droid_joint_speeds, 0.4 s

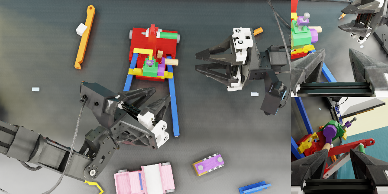R joints -35 7 65 134 73 121, 114 -111 124, -6 100 -7, 31 9 95, 34. L joints -18 22 25 -84 -63 19, 37 -22 143, 71 -64 -28, -50 -75 44, 36. Camera -149 -10 780, 27 2 -96, 3 -100 -1

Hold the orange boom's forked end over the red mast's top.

[-0.58, -0.43, 0.08, -0.99, -0.32, 0.19, 0.40, 0.10, -0.17, 0.21, 0.43, 0.40, 0.31, 0.36]
